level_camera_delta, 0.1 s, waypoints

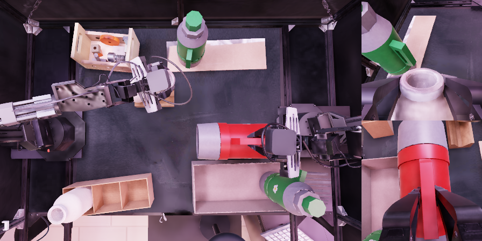R 178 552 -15, -64 77 -1, 0 1 100, 15. L -40 650 172, 68 62 38, 30 23 -93, 47. Camera 857, 0 100 7, 100 0 0

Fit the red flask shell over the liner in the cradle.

R500500500500500500485 L518518496500502513455
